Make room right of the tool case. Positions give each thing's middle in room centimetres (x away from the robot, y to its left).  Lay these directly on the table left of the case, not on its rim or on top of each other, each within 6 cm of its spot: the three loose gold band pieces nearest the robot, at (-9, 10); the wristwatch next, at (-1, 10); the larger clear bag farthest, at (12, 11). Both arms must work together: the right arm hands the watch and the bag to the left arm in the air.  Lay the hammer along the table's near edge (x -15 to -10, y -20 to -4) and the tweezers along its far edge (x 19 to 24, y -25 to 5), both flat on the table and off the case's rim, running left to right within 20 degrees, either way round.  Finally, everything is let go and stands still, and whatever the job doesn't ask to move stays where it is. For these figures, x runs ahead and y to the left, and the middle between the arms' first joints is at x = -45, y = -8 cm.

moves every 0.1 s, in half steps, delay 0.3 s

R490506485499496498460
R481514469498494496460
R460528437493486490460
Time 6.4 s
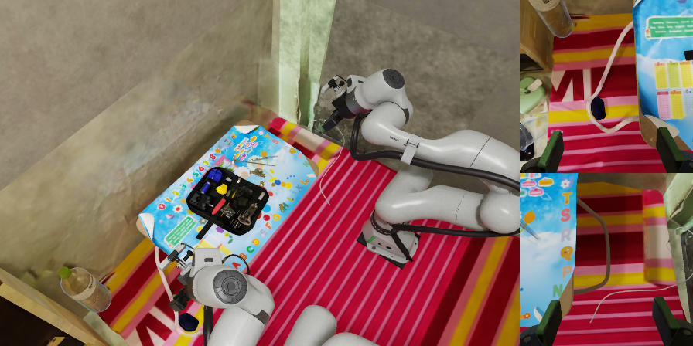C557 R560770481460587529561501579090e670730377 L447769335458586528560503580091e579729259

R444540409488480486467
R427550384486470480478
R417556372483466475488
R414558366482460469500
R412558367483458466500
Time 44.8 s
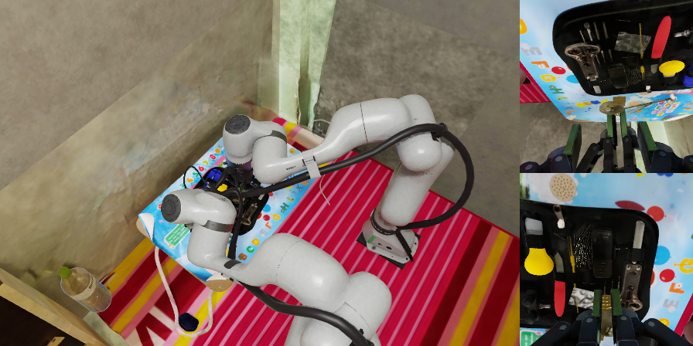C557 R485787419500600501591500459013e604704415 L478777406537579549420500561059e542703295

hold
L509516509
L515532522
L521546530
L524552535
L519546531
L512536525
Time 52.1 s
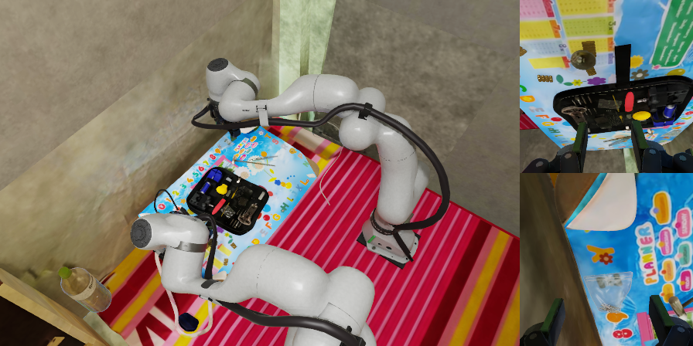C557 R467798490500600500567500426085e577720442 L454782388529584546420496559047e536702296

L496498500496504493500
L496496500496504493500
L495496498496502495500
L493500495
L492502493
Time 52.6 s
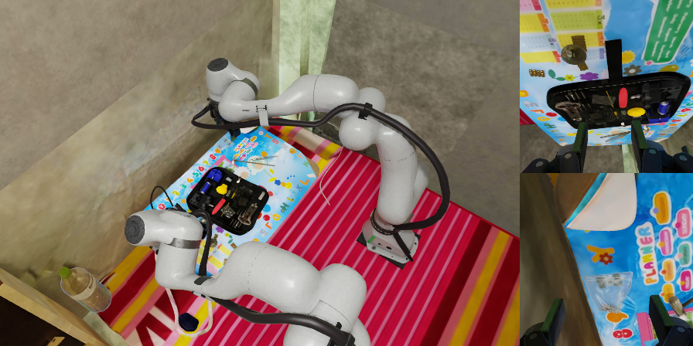C557 R467798490500600500567500426085e577720442 L453782390532583546420498560047e532702297

L494502492
L497500495
L500500496
hold
hold
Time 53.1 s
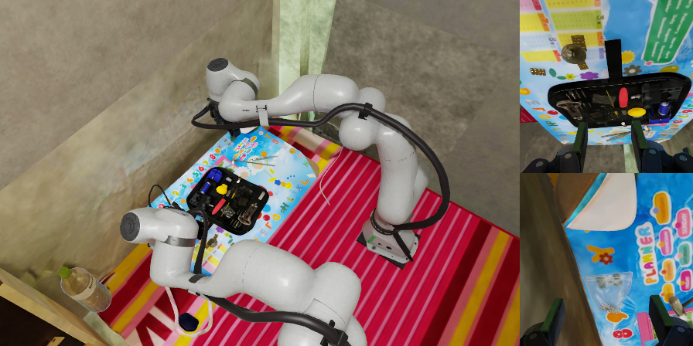C557 R467798490500600500567500426085e577720442 L452782390534583544420500561047e529702298

hold
hold
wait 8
L504502498
hold
hold
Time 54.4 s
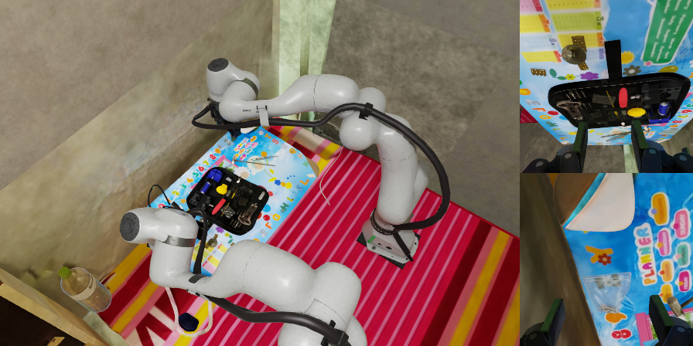C557 R468798490500600500567500426085e577720442 L452781390534583544420500560047e530702298

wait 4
R501520502500504500500
R503540501500506500500
R503558501500508500500
R502568499500508500500
R499560498498508501500
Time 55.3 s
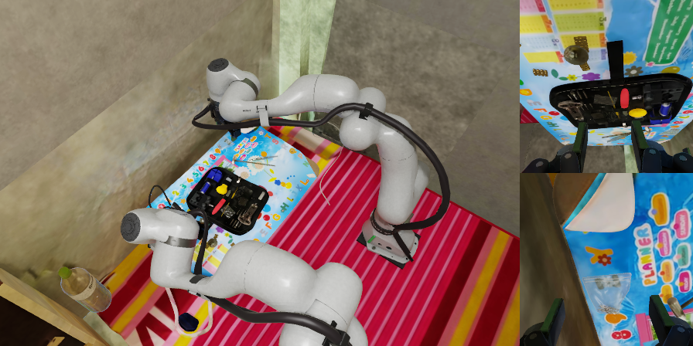C557 R468798490500600500567500425085e577720442 L452781389534583544420500560047e530702298

R496550497499508503500
R492536497499506503500
R489526496499506503500
R489516496498506501500
R489510496498506501500
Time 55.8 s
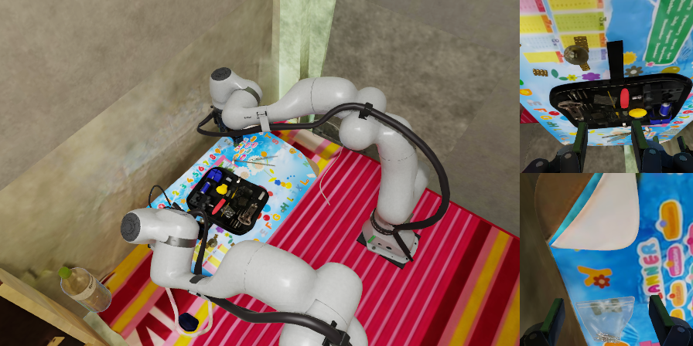C557 R470808491501600500566500425085e577720443 L452781389534583544420500560047e530702298

R488508499498506501500
R488508499498506501500
R488508499498506501500
R488506499
R488506499
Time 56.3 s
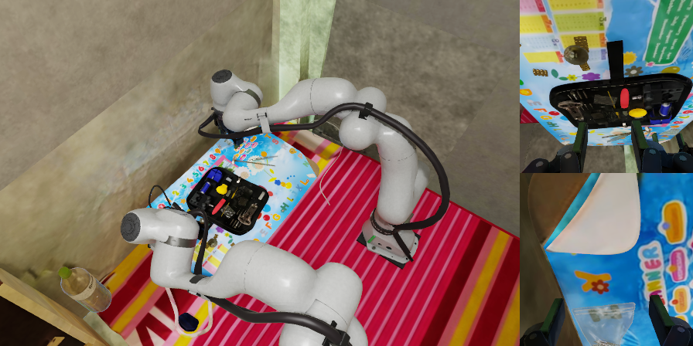C557 R470810491501600500566500425085e577720443 L452781389534583544420500560047e530702298

R488504499
R488504499
R491504500
R493504499
R497504499
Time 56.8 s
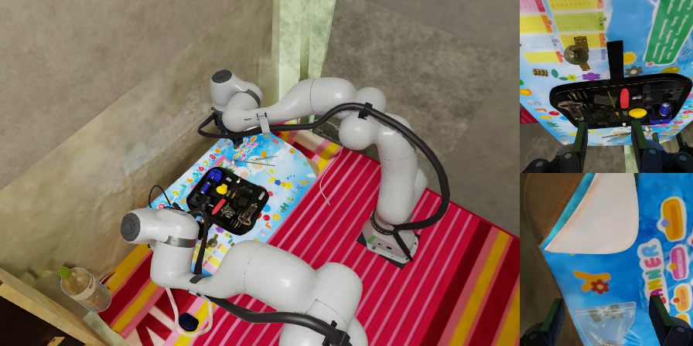C557 R469810491500600500564500423085e577720443 L452781389534583544420500560047e530702298

R499504498
R502504499
R502504499
R502504499
R502492499
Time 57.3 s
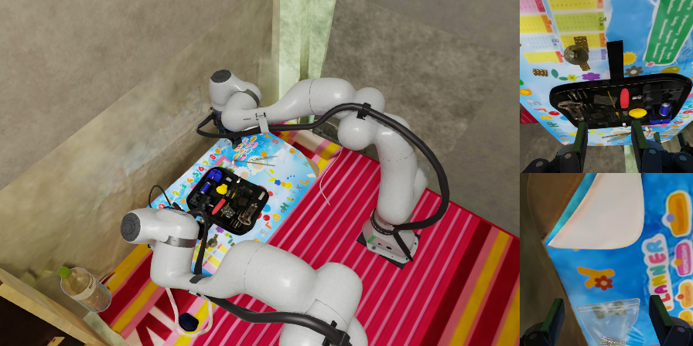C557 R468810491500600500564500423085e576721443 L452781389534583544420500560047e530702298

R502480499
R502480499
R504480498
R508480498
R510482497
R513482498
R511484499
R510488497
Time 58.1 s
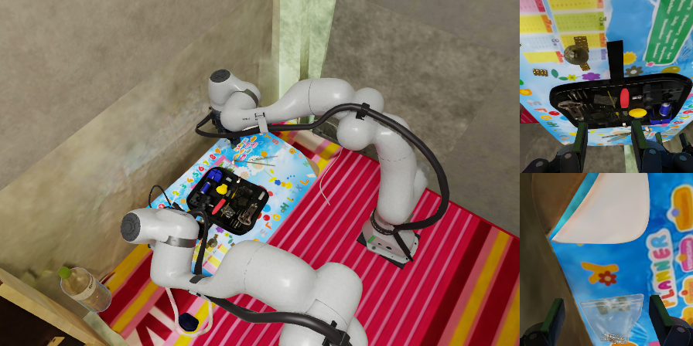C557 R467810491499600500564500423085e576721443 L452781389534583544420500560047e530702298

R508490498
R508494498
R506496499
R506496499
R506500499
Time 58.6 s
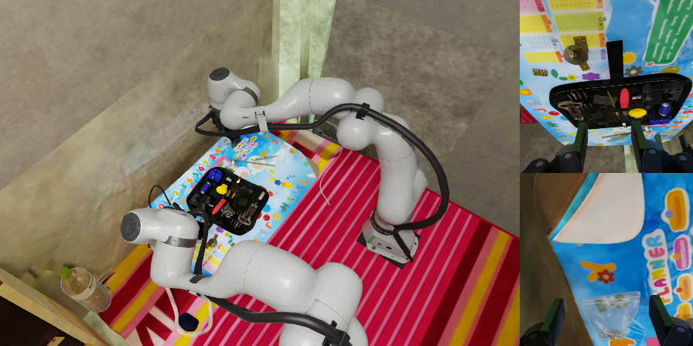C557 R468808491500600499564499423085e576721443 L452781390534583544420500560047e530702298

R506502499
R504502500
R504504500
R504502500
R504502500
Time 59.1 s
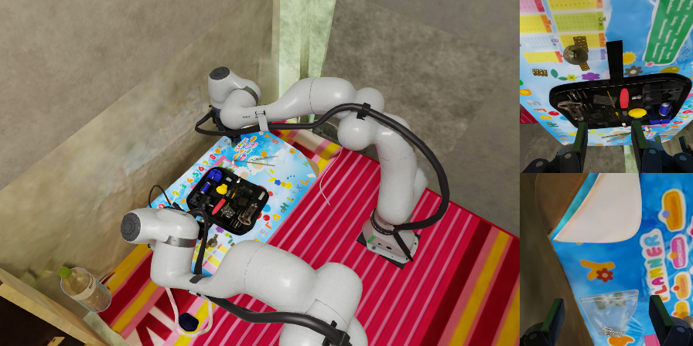C557 R468807491500600500564500423085e576721443 L452781390534583544420500560047e530702298

hold
hold
hold
hold
hold
R496502502
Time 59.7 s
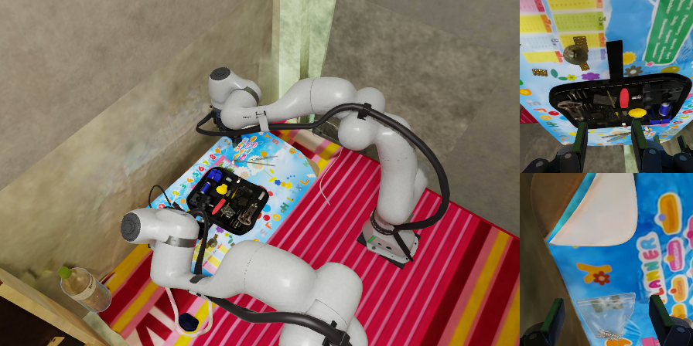C557 R469808490501600499564499423085e577721443 L452781390534583544420500560047e530702298

R496500502
R496500502
R496506502 L497500504502500499516
R496510502 L499500507502500499516
R498510501 L497500513502500499514
R498508501 L496500515
R498506501500500500460 L495498522
R496504500500500500460 L494496525
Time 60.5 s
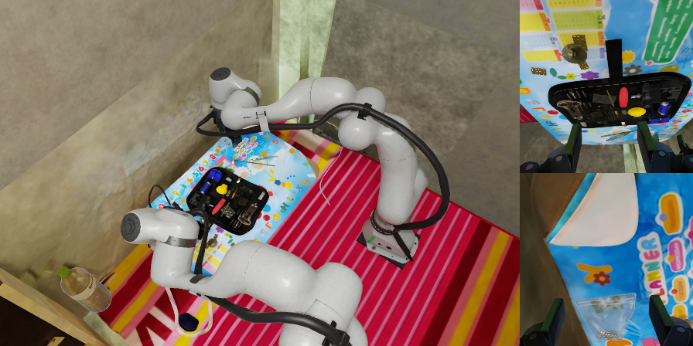C557 R469808490500600500564499423085e577721443 L452781390534583545420500560063e530702298

R496502500500500500460 L494494532
R496502500500500500460 L493492535
R499504498500500500460 L493492539501502497500
R501504497499500498460 L493492544
R501504497499500498460 L490492547
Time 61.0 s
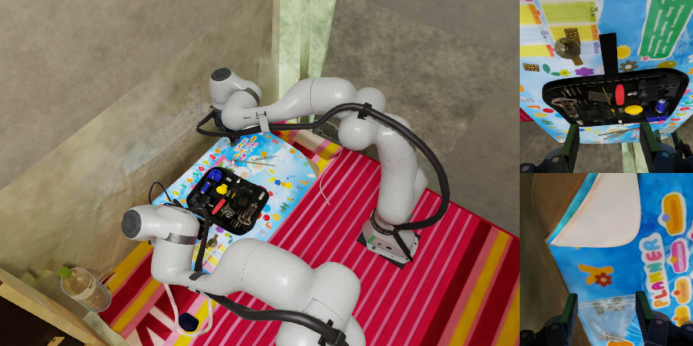C557 R469808491500600500564500423060e577720443 L452781393533583545420500560063e528702298

R501504497499500498460 L490492552503502496500
R501488497 L489490554
R501470497 L488490557505502496500
R499434494499498498490 L487490560
R498398492500496500490 L486488563
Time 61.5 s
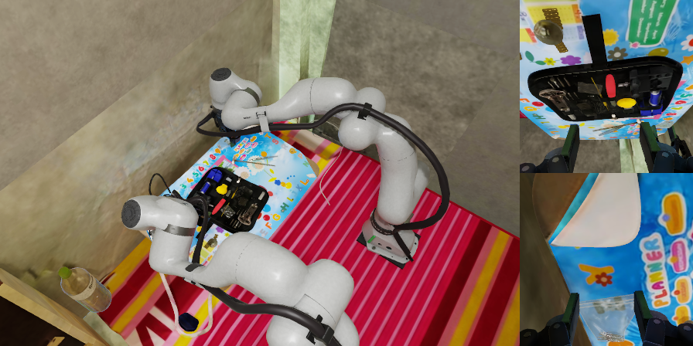C557 R469808491500600500564500423058e577720442 L452780400534582546420500560063e524702300

R491374460500490500490 L487488564503500496500
R487364428500484500490 L489488563
R481396384500480500490 L488490557503500496500
R476432356500478500490 L488490553
R476466342502478499490 L487492546
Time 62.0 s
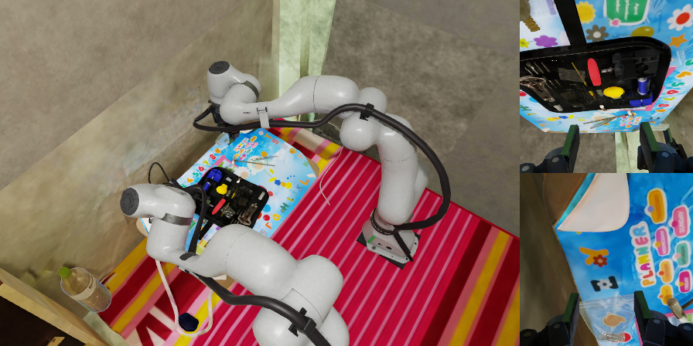C557 R468795486500600500566500425058e578719440 L451778412536580548420500560063e518703304

R481484340502478499490 L487492542504502498500
R487492346501484497490 L489492537
R489492356504488498490 L489492532
R493490385504496500490 L490492529
R497488412 L491494527
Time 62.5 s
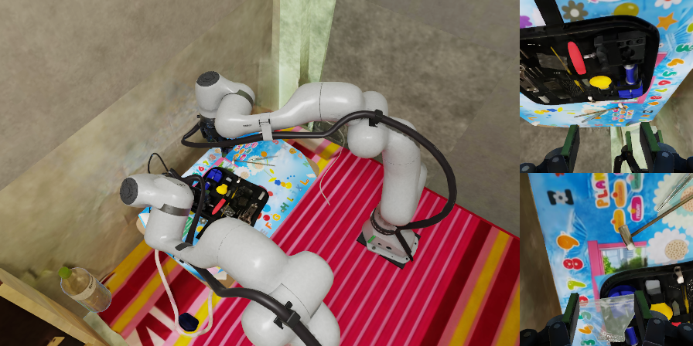C557 R462788459500600499577499437058e578716433 L450777419537579549420500560063e513704306

R501488457504504500490 L492496520
R504486489505506502490 L493498512
R506488508505506502490 L493498508
R506488513505506502490 L494498505
R506488513505506502490 L495498503
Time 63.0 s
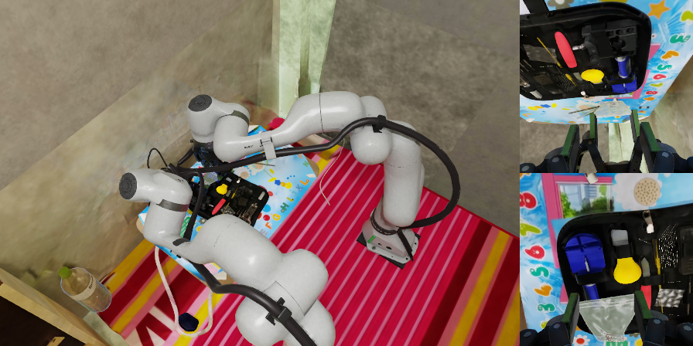C557 R459788437501600498581498441058e578715427 L449776423537578550420500560063e511705308

R506486513505506502490 L496500500
R505488511505504502490 L496502495
R504492509 L497502495
R502496504 L499502494
L500500496
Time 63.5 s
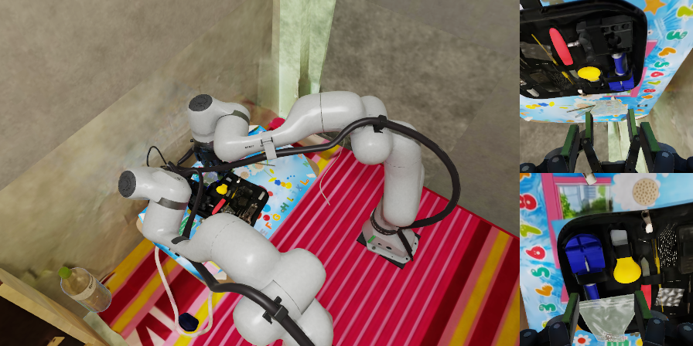C557 R459787438500600498580499440058e578715427 L449776424537578550420500560063e510705309

L502500495
R497504499
R496502500
L503500496
L504500498
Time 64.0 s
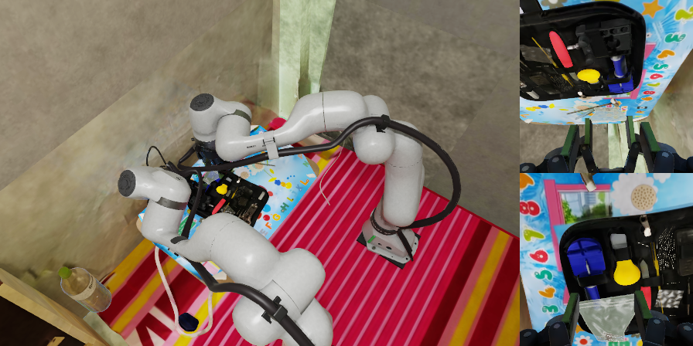C557 R460786439500600500580500439058e579714427 L448776424537579549420500560063e509705309

L504500498
L504500498
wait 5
L508510507
L512522516
L520538528
L526550539
L521552543
L518546540
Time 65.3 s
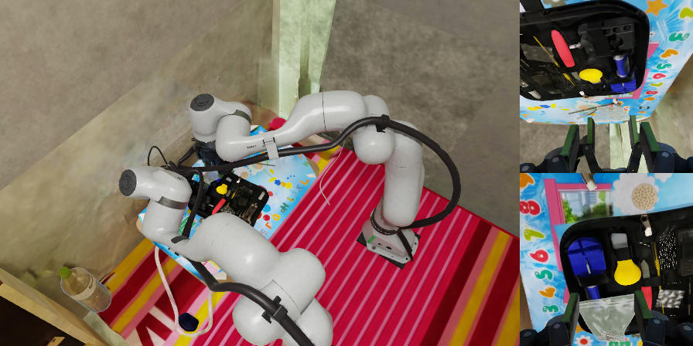C557 R460786439500600500580500439058e579714427 L450777424538579549421500561063e509705309

L510536533
L504528527
L502520521
L501516520
L500512518
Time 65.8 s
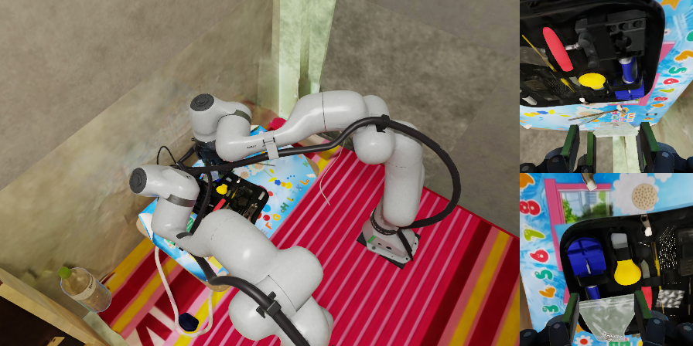C557 R460786439500600500580500439058e579714427 L454784429539579548422502562063e508706311

L499510516
L498510514
L497508513
L498508510501496502460
L499504507500498500460
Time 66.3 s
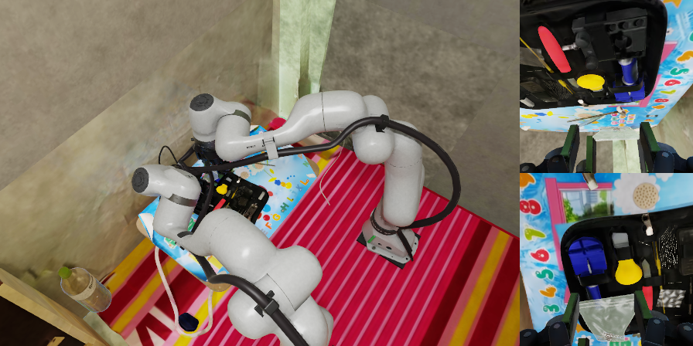C557 R460786439500600500580500439058e579714427 L455786431539579548421501562063e507707312

L499500503502498499460
L498498501502500499460
L501498497502500499460
L502498499501500497462
L502498499501500497462
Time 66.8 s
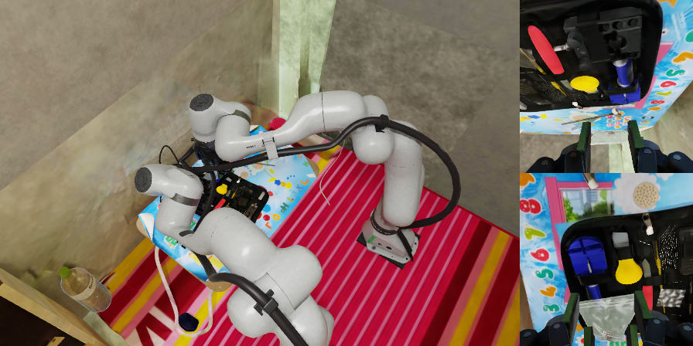C557 R460786439500600500580500440058e579714427 L454787432537579549420500560040e507707312

L502498499502500499462
R503500501500500500520
R503498501500500500520
R503498501500500500520
R503498501500500500513
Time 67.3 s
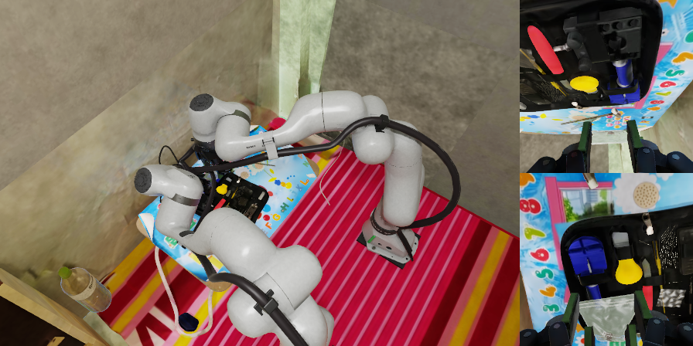C557 R460787439500600500580500440058e579714427 L454787432537579549420500560039e507707312

R513498514 L489498481498502501490
R524496526 L476498465
R551498549500502500500 L450498429495502504490
R578498564500504500500 L430498398492504506490
R608504570499524498460 L408498367488504508490
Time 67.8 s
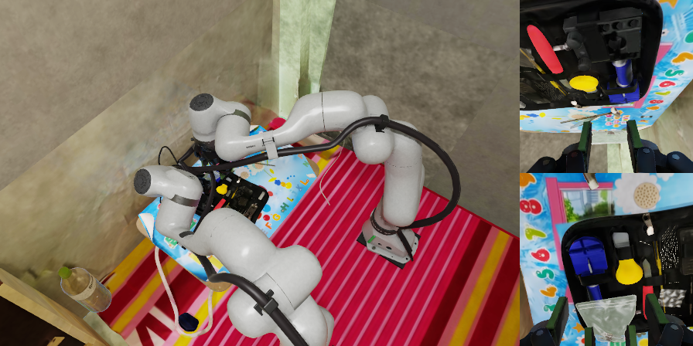C557 R460786439500600500580500439078e580714427 L454787432537578550420500560039e507707312

R626508565498544501460 L396500346486504512490
R633514557499562503460 L403528352484504512490
R636518549500576504460 L413556364484504512490
R637522542500582504468 L449580409485506510490
R636524540500586504478 L478592446487506506490
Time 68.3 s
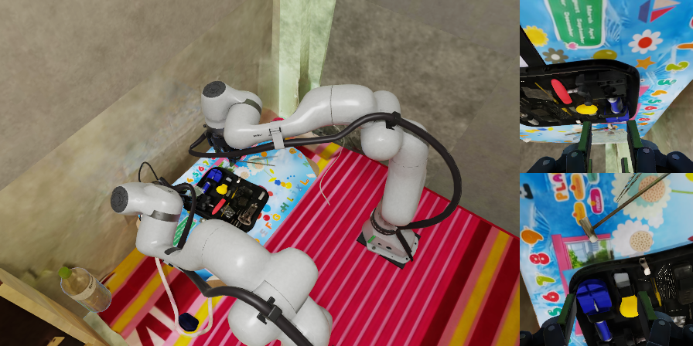C557 R473787455502600501569499428054e589710427 L436787411534582547419499559039e506706308

R633530539498580505488 L491584478489506505490
R631534540498576505500 L494572492492504506490
R601548524498554505500 L492554497495504507490
R571558509498536505500 L493542499495504507490
R541548493498520505500 L493530499495504507490
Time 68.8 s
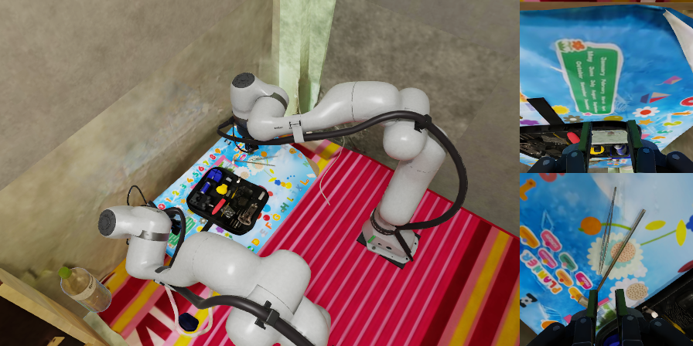C557 R493790465503600501532500405022e601705423 L430799399533584543419501559039e504707307

R522532487498514505500 L493524499495504507490
R514514487498510505500 L490518498495504507490
R510504488499508507500 L490514498496504506490
R508500489499508507500 L490512498496504506514
R508500489498508505500 L490510498496504506514
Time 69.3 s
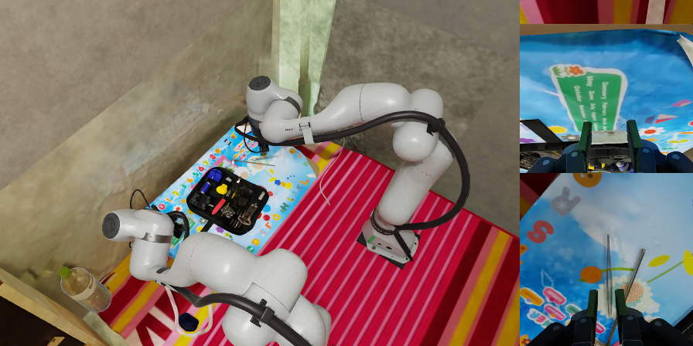C557 R503797469503600501516500401022e608703421 L430805399532585542419502559039e502707308

R509502491498506505500 L490510498496504506514
R506502495 L490510498496504506508
R504502498 L493510499496502506500
L496506500
L497504499
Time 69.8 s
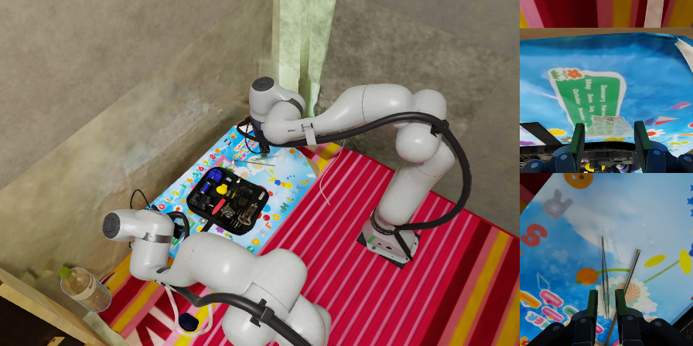C557 R504797468500600500513500401022e610703420 L430806399532586541420501560053e502707308

hold
hold
hold
hold
hold
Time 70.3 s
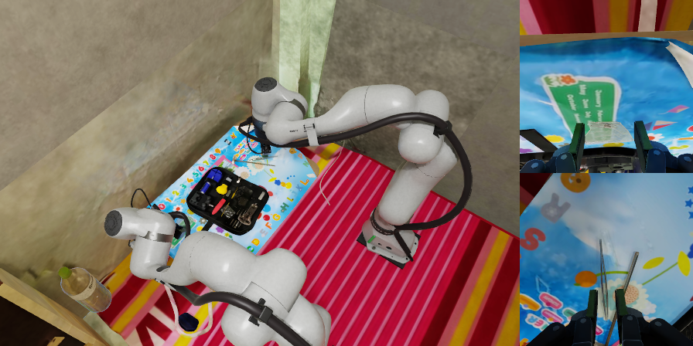C557 R504797467499600500512500401022e611702419 L429807399530587540421500561053e502707308

hold
L499476498
L498454496501500497500
L497410484503500496500
L498368470505500493500
L505348428507500492500
L511344395509500491500
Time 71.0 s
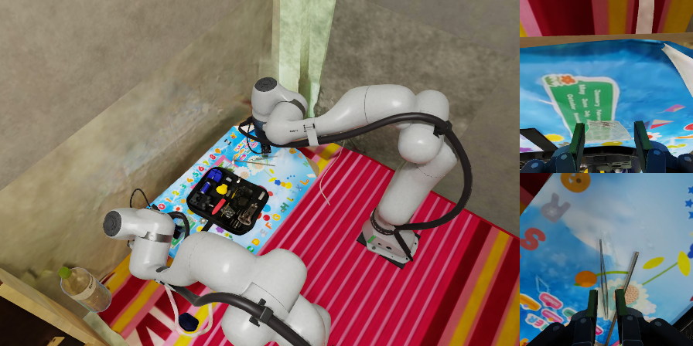C557 R504797467499600500512500401022e611702419 L428805399530587540420499561053e503707307

L516372387509500491500
L521400398509502491500
L522438440510502493500
L522466476508504494500
L521484498508504494500
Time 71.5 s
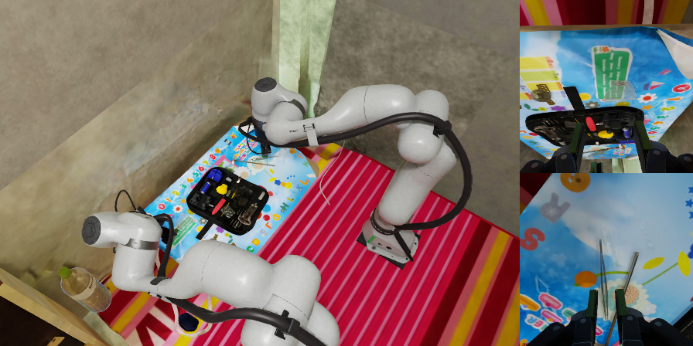C557 R504798467500600500512500401022e611702419 L427782384531585542420500560053e511704302

L521490506508504494500
L519488506508504494500
L519486506508504494500
L513488505507504496500
L508490503
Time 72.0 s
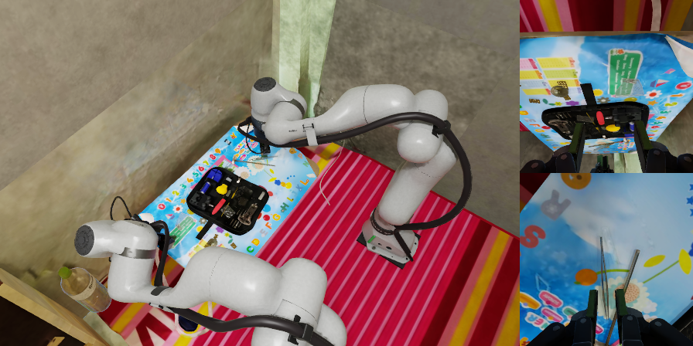C557 R504798468499600500512500401022e610703419 L428778378532585542419500559053e514703300

L504492500
L504496500
hold
hold
hold
